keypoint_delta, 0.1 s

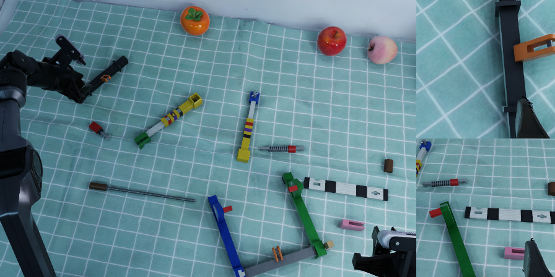R 316 785 168, 6 62 79, 100 1 -9, 24. L -313 945 585, 38 84 40, 68 5 -74, 33. Camera 1022, 0 91 42, 100 0 0

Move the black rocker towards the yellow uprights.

R500500500504500500495500500 L465512489498505493487509495
